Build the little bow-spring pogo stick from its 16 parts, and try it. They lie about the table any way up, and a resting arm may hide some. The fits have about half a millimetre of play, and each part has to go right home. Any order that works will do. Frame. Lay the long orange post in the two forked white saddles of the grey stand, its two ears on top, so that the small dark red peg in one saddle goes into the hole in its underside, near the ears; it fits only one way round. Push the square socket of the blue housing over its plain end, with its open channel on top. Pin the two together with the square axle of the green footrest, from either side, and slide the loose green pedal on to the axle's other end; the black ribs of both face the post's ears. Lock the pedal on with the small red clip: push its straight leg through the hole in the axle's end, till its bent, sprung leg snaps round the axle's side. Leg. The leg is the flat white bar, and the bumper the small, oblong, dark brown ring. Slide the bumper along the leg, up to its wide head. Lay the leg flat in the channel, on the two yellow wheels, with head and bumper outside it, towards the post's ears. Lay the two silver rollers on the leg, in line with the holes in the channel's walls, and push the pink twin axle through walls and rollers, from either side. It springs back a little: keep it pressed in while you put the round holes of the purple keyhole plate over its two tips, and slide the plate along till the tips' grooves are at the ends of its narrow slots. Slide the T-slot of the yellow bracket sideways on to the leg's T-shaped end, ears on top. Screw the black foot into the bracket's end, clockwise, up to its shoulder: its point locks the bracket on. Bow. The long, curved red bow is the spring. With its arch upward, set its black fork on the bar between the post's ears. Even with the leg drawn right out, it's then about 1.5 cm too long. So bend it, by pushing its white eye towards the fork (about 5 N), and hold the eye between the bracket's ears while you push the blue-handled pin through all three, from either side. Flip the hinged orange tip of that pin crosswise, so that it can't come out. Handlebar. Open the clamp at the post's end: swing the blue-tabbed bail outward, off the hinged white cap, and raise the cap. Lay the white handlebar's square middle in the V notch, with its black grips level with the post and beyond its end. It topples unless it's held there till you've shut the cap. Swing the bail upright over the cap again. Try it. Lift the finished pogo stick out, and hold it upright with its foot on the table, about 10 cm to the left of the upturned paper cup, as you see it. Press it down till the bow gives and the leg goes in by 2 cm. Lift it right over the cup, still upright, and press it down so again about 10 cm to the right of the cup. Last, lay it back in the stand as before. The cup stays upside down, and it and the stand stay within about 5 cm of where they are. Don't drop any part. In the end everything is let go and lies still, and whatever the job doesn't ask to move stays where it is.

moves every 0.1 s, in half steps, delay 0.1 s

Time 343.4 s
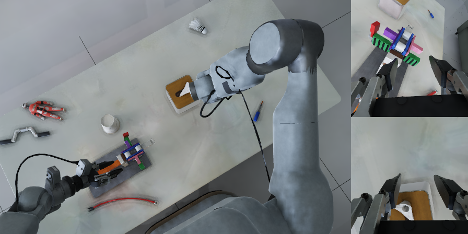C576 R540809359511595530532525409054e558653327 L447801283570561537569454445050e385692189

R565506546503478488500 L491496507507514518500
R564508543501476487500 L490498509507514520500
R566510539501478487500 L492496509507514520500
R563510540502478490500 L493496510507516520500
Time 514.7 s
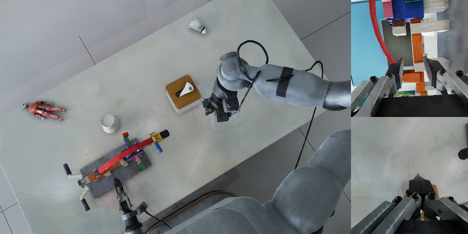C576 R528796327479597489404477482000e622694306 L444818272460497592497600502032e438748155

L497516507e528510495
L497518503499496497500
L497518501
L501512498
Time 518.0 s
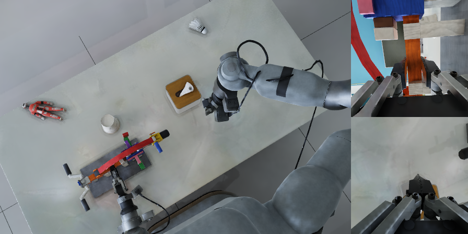C576 R528796327479597490404477482000e622694306 L438820286458498591499600501020e444753160

L502502494500500500481
L502502494500500500481
L502502494500500500481
L502502494
L502502494
L502502494
L502502496
L502502496
L502502496
L502502496
L502502496
L502502496
L502502496
L502502496
L502502496
L502502496
L502498496
L502492496
L502484496
L502476496
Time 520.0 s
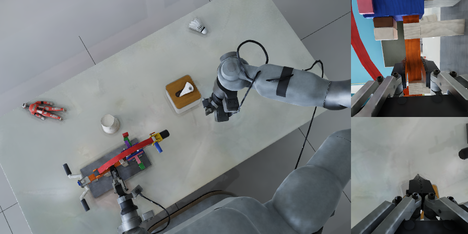C576 R528796327479597490404477482000e622694306 L438819286458499591500600500020e444752159

L503464499
L504460502e504486471
L506448502e506484466
L502442501
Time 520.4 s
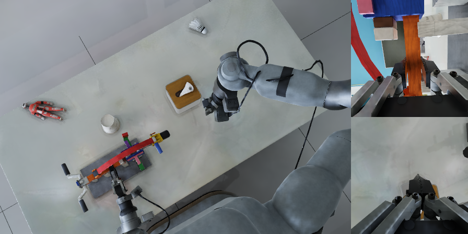C576 R528796327479597490404477482000e622694306 L439814285458500591499600499020e441749154

L497408507503500503490
L497380512500502504490
L495362517500504511490e470454452
L493360521500504515490e477456457
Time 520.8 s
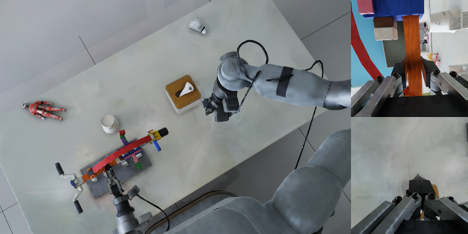C576 R528796327479597490404477482000e622694306 L438796286460501591494600496020e436742147

L478366521498502521490
L473368528494504528490
L472378534495508533490e481468479
L468390534494506534490
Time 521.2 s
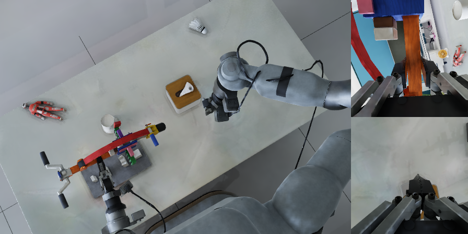C576 R528796327479597490404477482000e622694306 L434774290463500593475596490020e429734142

L462412532490504537490
L467418536492506538490e467478505
L467430536491506535490e481486505
L462438534491506535490
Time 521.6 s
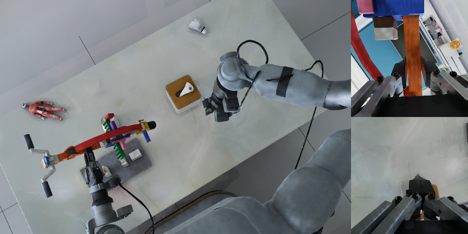C576 R528796327479597490404477482000e622694306 L427762296467500594450585482020e423729142

L463446534490506537490
L465450535492506538490e490500509
L467452536492506538490e500506504
L458454532491504535490
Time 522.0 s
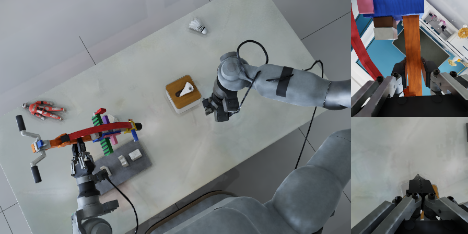C576 R528796327479597490404477482000e622694306 L421757302472502596429566478020e418726144

L462454534490506537490
L463452534491506540490e471488522
L465460535492506538490e475492522
L462464534491504535490
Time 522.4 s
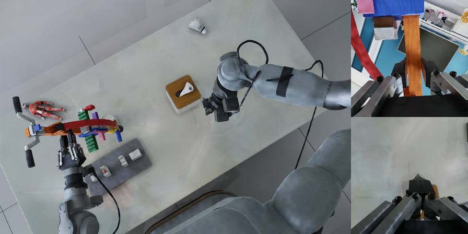C576 R528796327479597490404477482000e622694306 L415753308476504597413543476020e414724148

L460478533490504537490
L463488534490506537490
L462518532489506536490
L462536532490504537490
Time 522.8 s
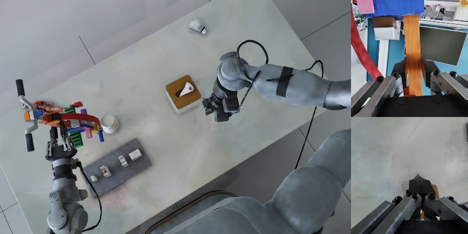C576 R528796327479597490404477482000e622694306 L408754314479507597404516478020e410724153

L476528520495502522490
L488530512499500508490
L491534511501500509490
L492542509499500506490
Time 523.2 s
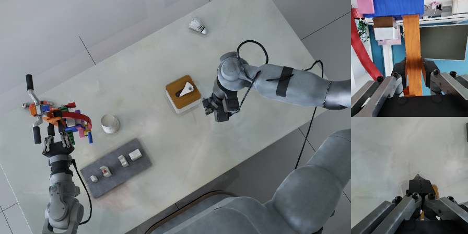C576 R528796327479597490404477482000e622694306 L405764317479509597402503479020e409727156

L492532508
L495508507503500503490
L496504505
L495504507
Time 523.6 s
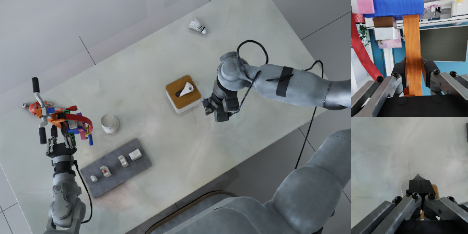C576 R528796327479597490404477482000e622694306 L404770317479510597402501479020e411730158

L498508506
L498504506
L498500506
L498500506
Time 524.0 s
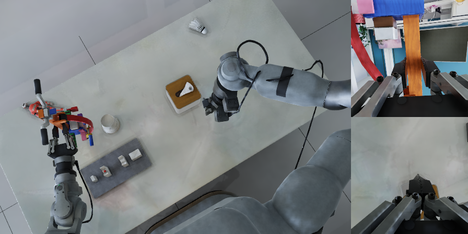C576 R528796327479597490404477482000e622694306 L404774317479510597402501479020e412731158

L498500506
L498498506
L498492506
L498486506
